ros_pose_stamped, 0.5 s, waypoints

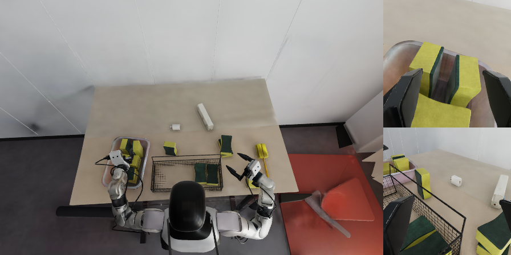R 267 -187 217, 62 78 -8, 78 -62 1, 79. L 327 342 159, 93 13 -35, 18 -97 14, 54. Camera -82 -21 1110, 50 3 -86, 3 -100 -2
right_pose: {position: {x: 0.2667, y: -0.1869, z: 0.2173}, orientation: {x: -0.660, y: -0.320, z: -0.614, w: 0.293}}
right_gripper: {position: 0.0793}
left_pose: {position: {x: 0.3270, y: 0.3416, z: 0.1591}, orientation: {x: 0.814, y: 0.116, z: 0.569, w: 0.004}}
left_gripper: {position: 0.0541}

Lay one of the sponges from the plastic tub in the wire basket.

right_pose: {position: {x: 0.2668, y: -0.1870, z: 0.2172}, orientation: {x: -0.660, y: -0.319, z: -0.614, w: 0.292}}
right_gripper: {position: 0.0805}
left_pose: {position: {x: 0.3512, y: 0.3198, z: 0.1409}, orientation: {x: 0.901, y: 0.038, z: 0.433, w: -0.003}}
left_gripper: {position: 0.0532}
